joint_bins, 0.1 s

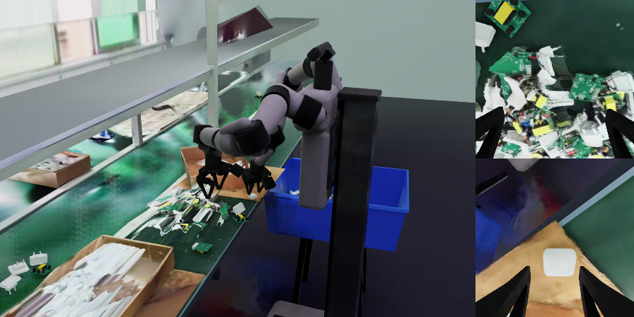R joints -65 39 -111 -125 -39 45 -59, 249 -67 32, 15 -12 -98, 61 79 0, 43. L joints -25 79 -34 -138 -36 -46 -76, 303 190 127, 0 3 -100, -1 100 3, 90. Camera -376 1612 823, 36 -87 -34, -92 -38 0

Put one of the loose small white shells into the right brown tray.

130 127 128 131 128 127 129 112 128 128 128 128 128 128 128 253
